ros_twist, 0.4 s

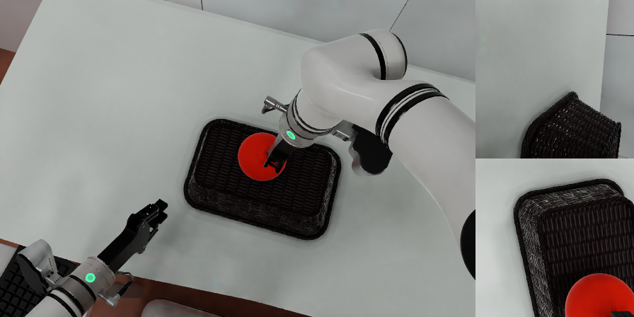R 381 10 206, 1 17 -99, -99 17 2, 1. L 252 175 110, 84 -31 -45, 47 0 88, 24. Camera 154 4 914, 27 8 -96, 28 -96 0

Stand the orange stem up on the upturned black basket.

right_twist: {linear: {x: 0.002, y: 0.002, z: -0.001}, angular: {x: 0.01, y: 0.00, z: -0.01}}
right_gripper: {position: 0.030}
left_twist: {linear: {x: 0.000, y: 0.000, z: 0.000}, angular: {x: 0.00, y: 0.00, z: 0.00}}
left_gripper: {position: 0.023}
